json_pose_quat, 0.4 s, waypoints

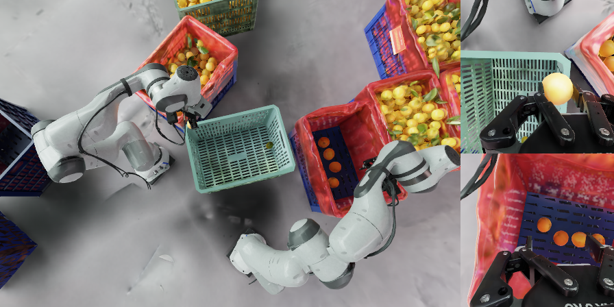R 583 -496 347, -24 9 -97, 38 93 -1, 79. L 254 255 352, -21 -3 -98, 54 83 -14, 43. Camera 127 -99 1350, 13 12 -98, 66 -75 0
{"right": {"position": [0.583, -0.496, 0.347], "rotation": [0.126, -0.192, -0.973, -0.020], "gripper": 0.079}, "left": {"position": [0.254, 0.255, 0.352], "rotation": [0.097, -0.291, -0.951, 0.044], "gripper": 0.043}}

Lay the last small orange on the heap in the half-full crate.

{"right": {"position": [0.583, -0.496, 0.351], "rotation": [0.125, -0.194, -0.973, -0.018]}, "left": {"position": [0.275, 0.316, 0.373], "rotation": [0.074, -0.301, -0.949, 0.049], "gripper": 0.004}}
